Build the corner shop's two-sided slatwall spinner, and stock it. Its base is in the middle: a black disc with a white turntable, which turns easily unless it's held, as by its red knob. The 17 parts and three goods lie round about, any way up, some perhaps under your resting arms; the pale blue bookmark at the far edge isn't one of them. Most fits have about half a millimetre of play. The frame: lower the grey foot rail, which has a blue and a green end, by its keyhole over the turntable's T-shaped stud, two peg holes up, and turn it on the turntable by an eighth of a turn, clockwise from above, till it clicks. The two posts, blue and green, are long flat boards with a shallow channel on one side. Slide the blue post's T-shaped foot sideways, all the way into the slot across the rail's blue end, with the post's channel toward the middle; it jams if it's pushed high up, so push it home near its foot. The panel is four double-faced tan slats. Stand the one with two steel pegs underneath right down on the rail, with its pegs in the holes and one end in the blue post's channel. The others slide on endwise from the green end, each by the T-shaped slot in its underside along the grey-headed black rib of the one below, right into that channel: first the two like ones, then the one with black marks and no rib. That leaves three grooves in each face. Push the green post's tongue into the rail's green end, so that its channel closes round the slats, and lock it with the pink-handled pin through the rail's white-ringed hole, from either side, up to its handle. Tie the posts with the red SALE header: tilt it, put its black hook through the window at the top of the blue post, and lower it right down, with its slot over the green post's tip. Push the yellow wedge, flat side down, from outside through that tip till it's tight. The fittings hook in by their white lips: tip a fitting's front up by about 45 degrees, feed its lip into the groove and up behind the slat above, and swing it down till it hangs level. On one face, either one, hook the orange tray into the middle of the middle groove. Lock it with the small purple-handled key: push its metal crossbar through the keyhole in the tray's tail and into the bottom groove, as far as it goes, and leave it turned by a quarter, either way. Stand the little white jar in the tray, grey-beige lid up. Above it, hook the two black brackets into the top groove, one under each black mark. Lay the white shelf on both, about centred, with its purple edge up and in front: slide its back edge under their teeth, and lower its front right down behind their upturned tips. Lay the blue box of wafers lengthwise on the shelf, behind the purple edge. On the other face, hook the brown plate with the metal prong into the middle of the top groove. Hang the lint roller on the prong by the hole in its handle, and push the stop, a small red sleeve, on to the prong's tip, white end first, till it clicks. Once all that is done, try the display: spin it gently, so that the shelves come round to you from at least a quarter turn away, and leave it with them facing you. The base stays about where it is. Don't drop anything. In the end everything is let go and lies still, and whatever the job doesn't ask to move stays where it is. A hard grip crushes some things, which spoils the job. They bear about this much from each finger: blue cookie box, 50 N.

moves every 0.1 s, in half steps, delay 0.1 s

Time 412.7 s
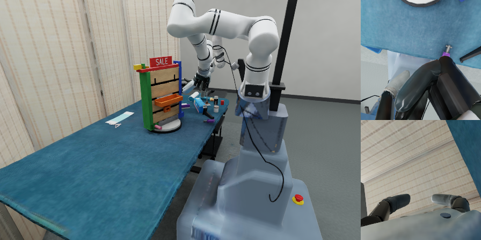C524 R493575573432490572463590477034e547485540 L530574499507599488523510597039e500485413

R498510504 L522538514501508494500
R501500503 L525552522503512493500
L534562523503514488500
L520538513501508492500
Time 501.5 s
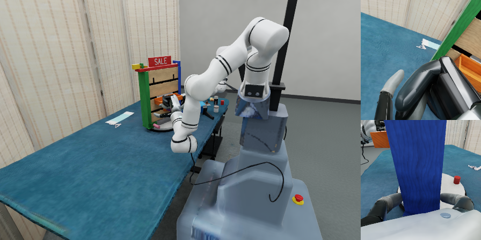C524 R492600531450525417415505553061e571524561 L471580462420540545530463588060e511535396

L486496496514492467507
L487498499515494465506
L486498503515494465506
L488498503514494467506
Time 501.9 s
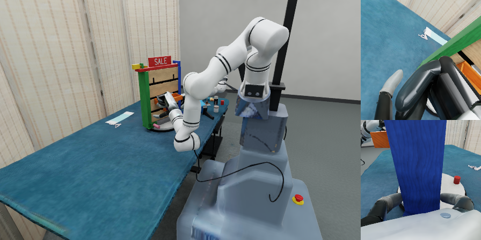C524 R492600531450525417415505553061e571524561 L469580462431555547515447584064e510533395

L488500503514494467507
L486500503513494464506e493484486
L485500504513494464506e493482486
L486502503512492466506
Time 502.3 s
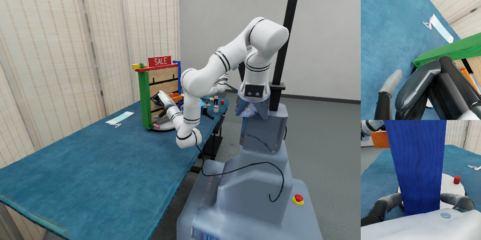C524 R492600531450525417415505553061e571524561 L467581463446567551496437578068e509531393

L485504504512492466507
L486502507513494464506
L484502506512494466506
L483504508511494465505
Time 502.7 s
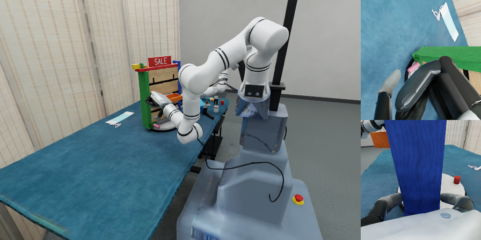C524 R492600531450525417415505553061e571524561 L465582464462574556475434571072e507527392

L483506510511494464500
L482504512511492465500
L482506512511492465500
L483506514511494464500
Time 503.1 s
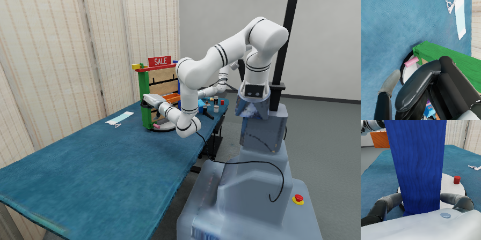C524 R492600531450525417415505553061e571524561 L462584466480577561454438563073e505523392

L478510515509492465500
L478510516509492465500
L479510519511492465500
L476512520508492466500
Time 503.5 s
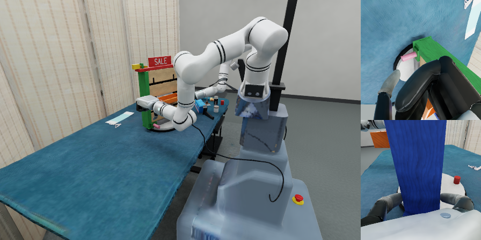C524 R492600531450525417415505553061e571524561 L458587470498575566434449556073e503519394

L471516527509492465500
L466516529509492465500
L462524538507492468500
L465528541506494472500
